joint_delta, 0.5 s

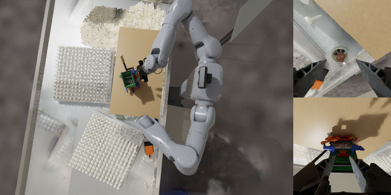R joints 25 -50 -10 -117 -16 -30 68, 419 -32 243, 46 17 -87, -36 93 -1, 39. L joints -55 -42 82 -117 -82 58 -22, 280 330 73, -16 17 -97, -76 -65 1, 81. Camera 334 175 1167, 1 -7 -100, -99 -10 0

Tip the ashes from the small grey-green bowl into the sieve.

R500500500500500500500501 L513482502506479497517501
